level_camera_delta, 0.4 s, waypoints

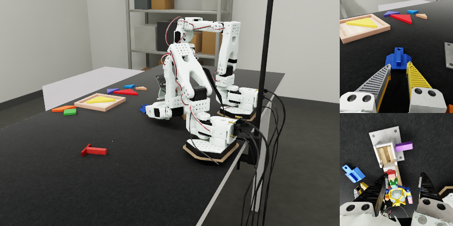R 54 231 993, -2 100 1, 100 2 0, 36. L -45 322 906, -46 26 85, 88 1 48, 17. Camera 340, 0 35 94, 100 0 0

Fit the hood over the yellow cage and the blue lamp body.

R500500500500500500499 L495495510507500504499
